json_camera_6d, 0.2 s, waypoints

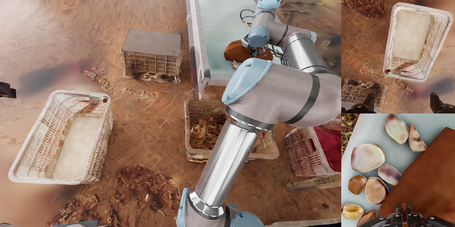R 451 -328 881, 26 31 91, -52 -75 41, 9. L -431 -44 390, -11 3 99, -99 9 -11, 88. Camera 1102, 6 -51 -86
{"right": {"position": [0.451, -0.328, 0.881], "rotation": [-0.816, 0.578, 0.032, -0.518, -0.753, 0.406], "gripper": 0.009}, "left": {"position": [-0.431, -0.044, 0.390], "rotation": [0.092, 0.996, -0.021, -0.990, 0.089, -0.109], "gripper": 0.088}}

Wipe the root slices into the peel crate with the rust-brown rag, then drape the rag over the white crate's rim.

{"right": {"position": [0.451, -0.307, 0.866], "rotation": [-0.816, 0.577, 0.036, -0.517, -0.756, 0.402], "gripper": 0.000}, "left": {"position": [-0.431, -0.044, 0.390], "rotation": [0.092, 0.996, -0.021, -0.990, 0.089, -0.109], "gripper": 0.088}}
